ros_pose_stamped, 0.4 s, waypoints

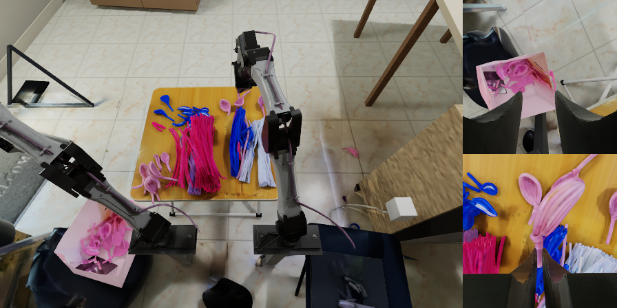R 528 -49 176, 49 27 -83, 21 -96 -19, 5. L 220 610 273, 25 44 -86, 87 -50 0, 35. Camera -187 -39 914, 50 2 -87, 0 -100 -2
right_pose: {position: {x: 0.5276, y: -0.0489, z: 0.1760}, orientation: {x: -0.953, y: -0.077, z: -0.269, w: 0.119}}
right_gripper: {position: 0.0053}
left_pose: {position: {x: 0.2200, y: 0.6096, z: 0.2733}, orientation: {x: -0.835, y: -0.483, z: -0.229, w: 0.132}}
left_gripper: {position: 0.0352}

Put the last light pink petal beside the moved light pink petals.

right_pose: {position: {x: 0.5813, y: -0.0904, z: 0.1499}, orientation: {x: -0.940, y: 0.027, z: -0.303, w: 0.153}}
right_gripper: {position: 0.0015}
left_pose: {position: {x: 0.2199, y: 0.6087, z: 0.2738}, orientation: {x: -0.836, y: -0.483, z: -0.224, w: 0.131}}
left_gripper: {position: 0.0362}
